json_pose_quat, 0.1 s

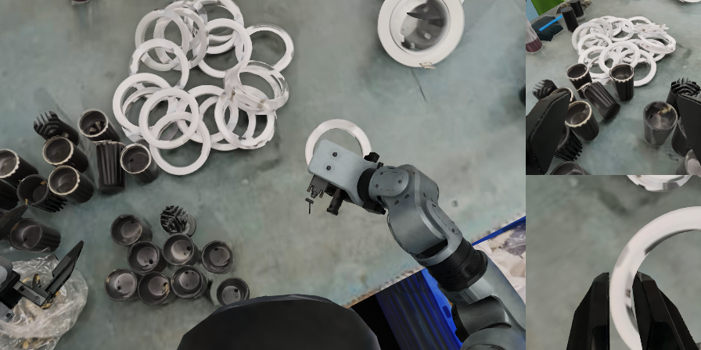R 292 -96 65, 37 47 -80, 84 -54 7, 14. L 228 271 185, 77 -54 -34, -61 -78 -15, 77. Camera 115 16 738, 27 -3 -96, -10 -99 0
{"right": {"position": [0.292, -0.096, 0.065], "rotation": [0.119, -0.828, -0.463, -0.293], "gripper": 0.014}, "left": {"position": [0.228, 0.271, 0.185], "rotation": [0.126, 0.758, -0.307, 0.562], "gripper": 0.077}}

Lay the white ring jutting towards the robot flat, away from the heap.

{"right": {"position": [0.281, -0.128, 0.062], "rotation": [0.110, -0.839, -0.463, -0.262], "gripper": 0.000}, "left": {"position": [0.229, 0.265, 0.184], "rotation": [0.132, 0.741, -0.352, 0.556]}}
